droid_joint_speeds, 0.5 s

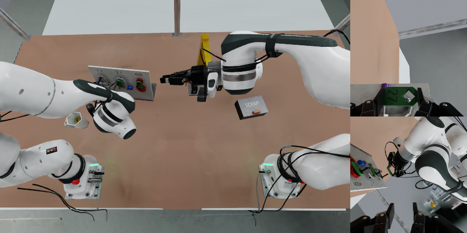R joints 31 -4 24 -129 121 144 88, 324 67 378, 6 97 -24, -73 20 65, 34. L joints 21 7 -73 -160 89 91 116, 398 444 194, 77 62 -14, 21 -4 98, 55. Camera -53 19 935, 36 1 -93, -1 -100 -1

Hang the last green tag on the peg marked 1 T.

[0.00, 0.00, 0.00, 0.00, 0.00, 0.00, 0.00, 0.61, 0.00, -0.01, 0.01, 0.00, 0.00, 0.01, 0.00, 0.83]
